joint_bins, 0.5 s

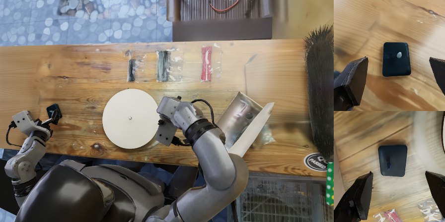R joints -115 -46 105 -5 10 -21 62, 249 -45 53, -1 0 -100, 7 100 0, 69. L joints 49 26 76 -41 -93 59 31, 72 404 50, 52 56 -64, 74 -67 0, 79. Camera 221 -146 708, 5 22 -97, 39 -90 -19

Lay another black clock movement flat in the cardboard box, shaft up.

140 131 133 126 115 136 116 224 113 128 106 140 163 122 114 254
